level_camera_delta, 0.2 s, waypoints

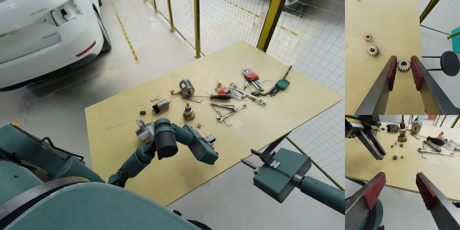R 191 560 189, -52 54 66, 79 0 62, 44. L 71 594 231, 57 82 1, 42 -28 -86, 20. Base. Head 29 56. Camera 650, -13 80 58, 99 16 0

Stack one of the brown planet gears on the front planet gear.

R500500500500500500501 L525499506505493485494 B500500500
